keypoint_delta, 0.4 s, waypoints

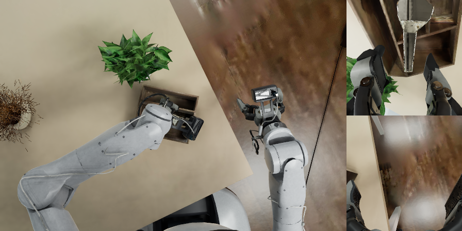R 261 1181 145, -18 61 77, 98 2 22, 121. L -26 1206 85, 12 97 20, -41 23 -88, 50. Camera 1375, 0 100 7, 100 0 0

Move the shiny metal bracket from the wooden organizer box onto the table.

L503525501502498503499502492
